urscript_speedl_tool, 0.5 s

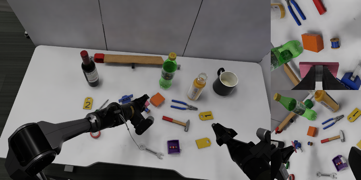R 269 628 171, -16 62 77, 69 63 -36, 87. L 25 807 340, 42 78 47, -66 61 -43, 9. Camera 938, 0 89 46, 100 0 0

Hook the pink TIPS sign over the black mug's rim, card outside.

speedl(in_tool([0.020, -0.118, 0.188, -0.10, -0.29, 1.01]), a=5) # right
rq_move(35) # right
speedl(in_tool([0.106, -0.169, -0.003, 0.67, 0.71, -0.62]), a=5) # left
rq_move(255) # left
